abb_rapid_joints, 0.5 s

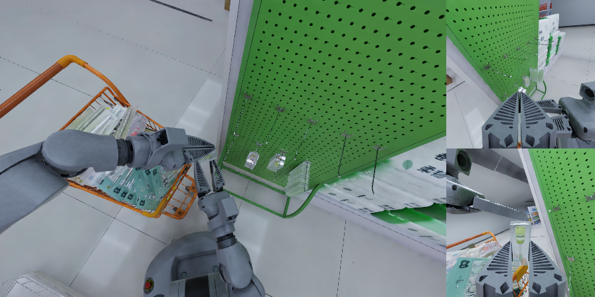R joints -76 -10 -21 -121 17 2 -14, 557 -76 848, 99 15 2, 15 -94 -31, 46. L joints -18 46 64 -106 -47 40 -38, 572 -99 923, 22 -78 -59, -97 -14 -17, 1. Base. Camera 342 -63 1431, 40 -13 -91, -15 -99 8
T_ROB_R: MoveAbsJ [-75.8,-9.8,-20.7,-121.4,16.8,2.1,-14.2], vmax, fine, tool0;
T_ROB_R: g_MoveTo 45.5;
T_ROB_L: MoveAbsJ [-18.1,45.7,63.8,-105.5,-46.8,40.1,-38.1], vmax, fine, tool0;
T_ROB_L: g_MoveTo 1.2;
Set_base [0.0,0.0,0.0];

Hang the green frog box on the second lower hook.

T_ROB_R: MoveAbsJ [-75.8,-9.8,-20.7,-121.2,16.8,2.1,-14.2], vmax, fine, tool0;
T_ROB_R: g_MoveTo 0.0;
T_ROB_L: MoveAbsJ [-18.0,45.7,63.9,-105.6,-46.9,39.9,-38.5], vmax, fine, tool0;
T_ROB_L: g_MoveTo 30.4;
Set_base [-0.2,-0.2,0.0];
